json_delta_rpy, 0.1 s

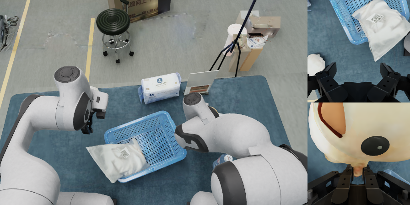R 360 -227 90, -11 -28 -96, -32 -90 30, 15. L 329 254 305, -1 2 -100, -100 2 1, 85. Camera -11 4 1142, 46 1 -89, 4 -100 1

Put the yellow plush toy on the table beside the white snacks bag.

{"right": {"position": {"x": 0.2, "y": 0.1, "z": 0.3}, "rotation": {"roll": -0.1, "pitch": -0.1, "yaw": 0.0}, "grip": 0.01}}
